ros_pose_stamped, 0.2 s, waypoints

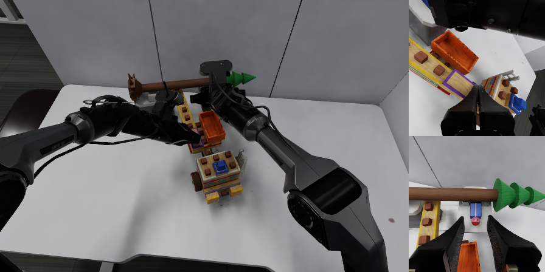R 538 21 167, 75 20 -63, 26 -97 1, 34. L 379 54 159, 27 -71 -65, -48 -69 54, 0. Camera 13 -10 697, 57 6 -82, 11 -99 0
right_pose: {position: {x: 0.5375, y: 0.0214, z: 0.1666}, orientation: {x: -0.894, y: -0.118, z: -0.428, w: 0.053}}
right_gripper: {position: 0.0344}
left_pose: {position: {x: 0.3791, y: 0.0542, z: 0.1589}, orientation: {x: 0.890, y: -0.183, z: 0.225, w: 0.352}}
left_gripper: {position: 0.0000}

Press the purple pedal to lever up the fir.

right_pose: {position: {x: 0.5373, y: 0.0213, z: 0.1664}, orientation: {x: -0.895, y: -0.118, z: -0.428, w: 0.054}}
right_gripper: {position: 0.0336}
left_pose: {position: {x: 0.3788, y: 0.0542, z: 0.1503}, orientation: {x: 0.891, y: -0.185, z: 0.225, w: 0.348}}
